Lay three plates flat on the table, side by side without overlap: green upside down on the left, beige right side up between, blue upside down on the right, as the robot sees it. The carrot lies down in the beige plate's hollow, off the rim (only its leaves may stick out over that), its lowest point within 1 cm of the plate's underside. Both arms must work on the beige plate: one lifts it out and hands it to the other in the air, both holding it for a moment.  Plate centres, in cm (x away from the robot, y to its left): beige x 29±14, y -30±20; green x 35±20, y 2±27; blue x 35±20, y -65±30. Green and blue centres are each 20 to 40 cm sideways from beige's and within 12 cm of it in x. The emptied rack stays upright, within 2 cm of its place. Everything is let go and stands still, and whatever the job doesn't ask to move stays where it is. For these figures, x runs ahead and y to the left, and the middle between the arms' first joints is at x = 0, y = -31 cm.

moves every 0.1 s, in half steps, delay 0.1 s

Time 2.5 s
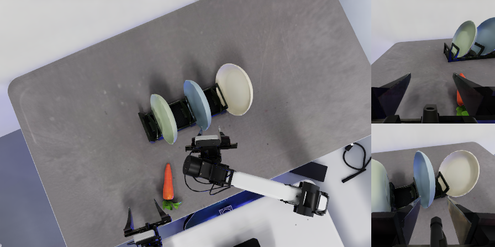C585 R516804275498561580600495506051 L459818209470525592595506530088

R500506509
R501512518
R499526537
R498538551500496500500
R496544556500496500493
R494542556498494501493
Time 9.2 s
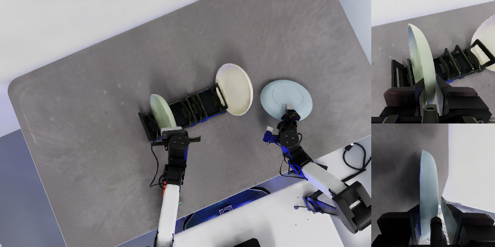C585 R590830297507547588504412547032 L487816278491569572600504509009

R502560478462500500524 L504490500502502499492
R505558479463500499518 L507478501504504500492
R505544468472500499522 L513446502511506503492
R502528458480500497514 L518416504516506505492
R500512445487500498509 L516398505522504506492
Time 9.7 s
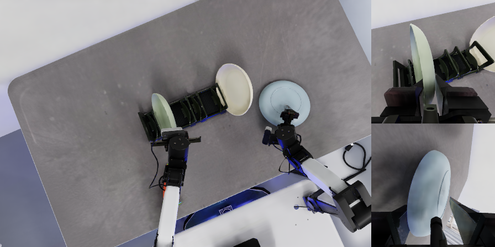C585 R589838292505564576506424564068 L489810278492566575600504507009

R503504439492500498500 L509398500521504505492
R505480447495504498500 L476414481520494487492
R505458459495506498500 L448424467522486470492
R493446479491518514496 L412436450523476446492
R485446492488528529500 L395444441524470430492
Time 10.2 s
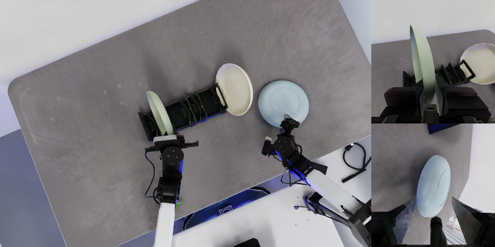C585 R586829283504566575512425565069 L481790273496554584598486514009

R473456501486538546491 L388448436523468421492
R463462507483546557493 L392448435525470420492
R457466509481550562490 L402476432525472420492
R456466510482550564493 L410502430525470420492
R455472509482550564493 L423544428525470420492
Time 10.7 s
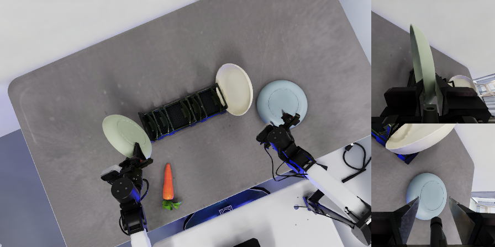C585 R574816288496572569563448557055 L454785256499540591563429532009

R455476509482550564500 L430566429527472424492
R452482508482550564500 L438574431527474428492
R450484509484550563500 L440564435529474432492
R449486507484550563500 L456542453525480450492
R452486508484550563500 L469524469519486467492
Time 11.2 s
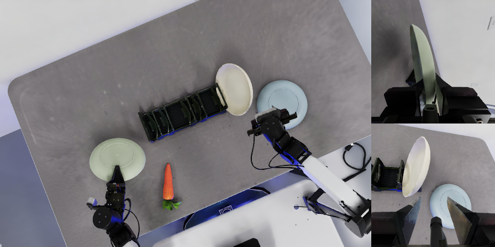C585 R560808292483573566596497528051 L438805240494528596505404528009

R463490507487540548500 L489500488513496486492
R473496505489530535500 L495492496507500496492
R489502501492516515500 L502490499
R502506499495506503500 L502492499
R505508497 L502492499
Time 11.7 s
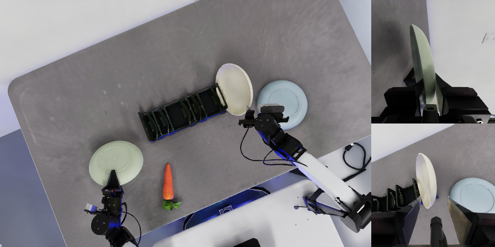C585 R554804294477571567597524507051 L436806238493524597497403524009

R507510496497500495500 L502492499
R507510496 L502494499
R507510496497500495500
R507510496
R505506497
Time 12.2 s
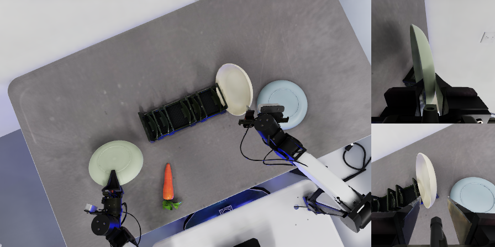C585 R554805294478572566597524507051 L436805238493523597498403523009

R504504500
R503502501
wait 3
R499508507 L500516500
R499516514 L500532500
R491530530502500499500 L500558500500500500504
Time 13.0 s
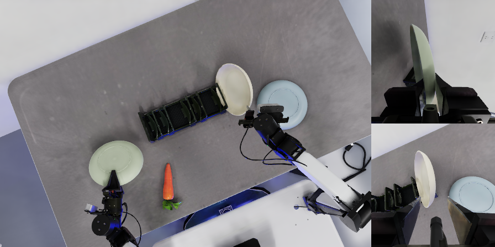C585 R554807294479573565597522506051 L436808238493523597498403523009

R484540543 L500574500
R481546549503496501493 L501568497498500501514
R481544549503496501493 L500552496496502502500
R484530538503496501495 L499546489486502503506
R486520528 L502554483475500500500
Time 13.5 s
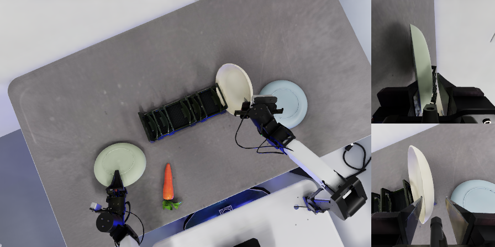C585 R553819304482574565598518506044 L436822237494526596499404526021

R485502515505498504460 L505558479464500497509
R489496508503498505460 L500558479460498497510
R492494502502498504472 L501558481458498498522
R500498500500500500491 L503560485457498496517
R504486503503500501491 L504552482461500496526
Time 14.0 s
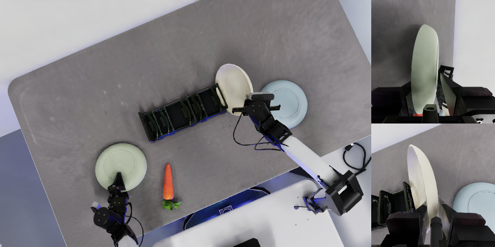C585 R551820306480572566598520508011 L437833233495552585498414552044

R508474502504502503491 L504544478467500497518
R516446505509506504491 L505530463476500497517
R524422510515508508491 L506514451486498499509
R525406512518510508491 L505494445493498499505
R525404509517510511491 L509486445495500496500
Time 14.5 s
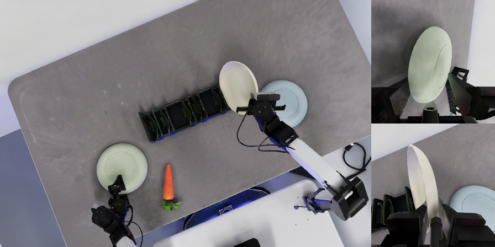C585 R555809307481568571597522505011 L437836225494563577498422563069

R509426484508506519491 L524460460495504496500
R493450458497500529491 L538440470494508497500
R463486420481492544491 L573428483491516496488
R443512390470486555491 L603432490488522495488
R431524372465484562491 L622440491485524494482
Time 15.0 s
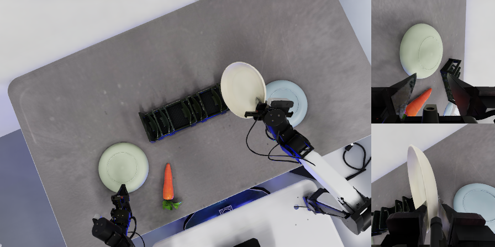C585 R553801294465566567590543504011 L449820221501563577506423563058

R429522372464484565491 L624442490484522495488
R426516376464486567491 L623440488482520496487
R424512375465486569491 L621438489483520498493
R428508380465486566491 L617440489483520498500
R431504385467486565491 L615440490483518498500
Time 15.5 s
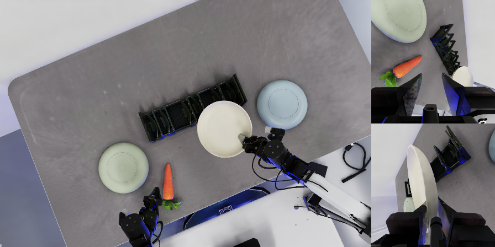C585 R539810262430558541562578494011 L479803221519569570523427565041

R445494416474490553491 L612438489484518500500
R458484443482492542491 L611440490485516501500
R473476476494496526491 L581458490486510503500
R485478490499498514491 L553472492488506502500
R491482496500498509491 L519492492490500503500
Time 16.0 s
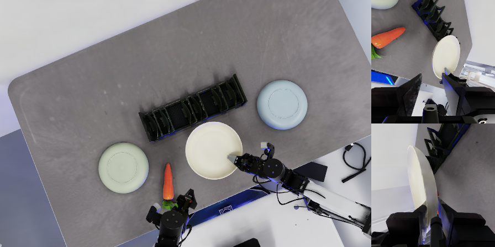C585 R532811250416545531542589485011 L503788220529573561535432565041

R495484498501500506491 L503502494494496501500
R495484498501498506491 L494506494495494503500
R495486498501498506491 L495504496496496502500
R495488498 L494504497
R497490499 L494504497
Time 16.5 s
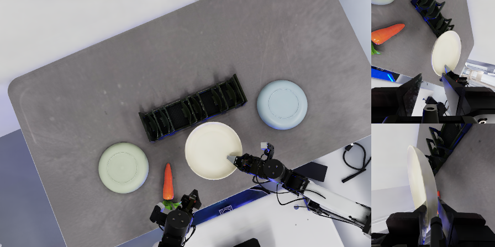C585 R531810250415543531541590486011 L504788220529574560535433566041

R497496499 L495504498
L496502497
hold
hold
hold
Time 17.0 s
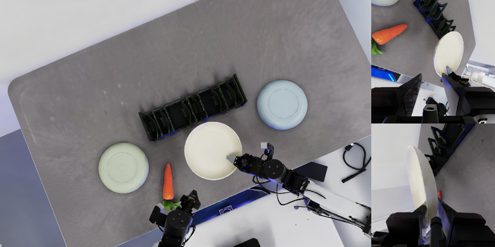C585 R531809250415542531540591486011 L504789219528575560534434567041

hold
L505510509
L510520518504500500500
L520546537506500499500
L527562554510500497500
L529564562510500497494
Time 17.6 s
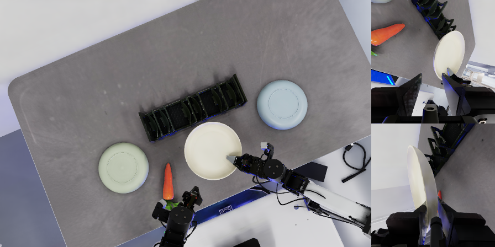C585 R531809250415542531540591486011 L506797225528574561534433566041

L529558562512500498494
L527546554510500497495
L522540545506500499500
L515528533
L511522521
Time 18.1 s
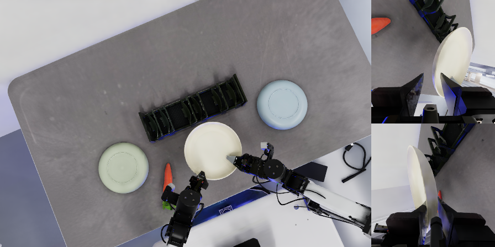C585 R531809250415542531540591486011 L511808236528571565533430563035

L507510510502500499465
L505506504500500500465
L503504501500500500479
L502506499498500501494
L502506499498502501494
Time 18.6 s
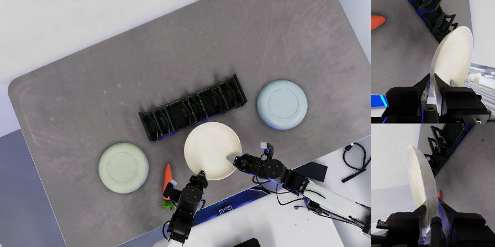C585 R531809250415543530540591486011 L512809237529570565533429562007

L502506499498502501494
L502504499
L501504497
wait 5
R502496499500500500536
R502496499500500500536
R514494497500502500527
R526498493498502496507 L500494504
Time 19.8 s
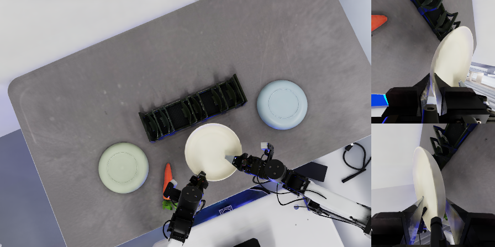C585 R531807249414540530538592487045 L513810236529572563535430563007

R551492484 L497494506
R567486477497500495500 L496496505
R589486479498500492500 L495498503
R601490482497498490500 L496498502
R612502489495498487500 L502516499501498497494
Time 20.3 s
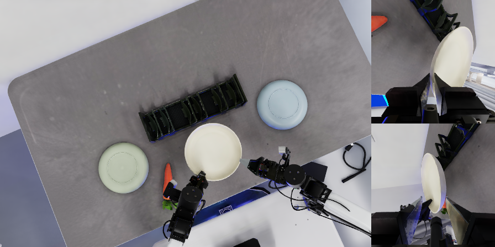C585 R547797247413536533534593488046 L512810237528571564534430563007

R614506493493496488500 L503536496499496498494
R588508491494494489500 L504580491495492498494
R559510484495492491500 L507610487495490498494
R528514485494492494500 L506620485495490498494
R509514488495494496500 L507606492496490497494
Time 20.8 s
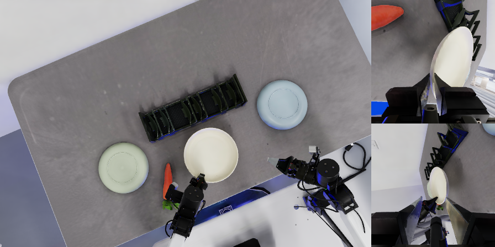C585 R565795248414540533537592487046 L512832232524576560532435569007

R501514490495496496500 L507574501503492496494
R503512494 L505550504504496495494
R503512494 L505526509505498497494
R503512494 L504516507
R503510496 L502510499
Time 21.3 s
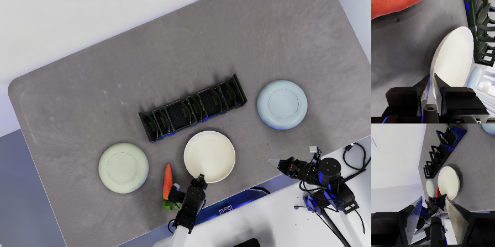C585 R565796247414541531538591486046 L512844232523575562529434569007

R501506497 L500508496
R501504497 L502502499497500499520
L504498503497500499520
L500490496497500499515
L496482484
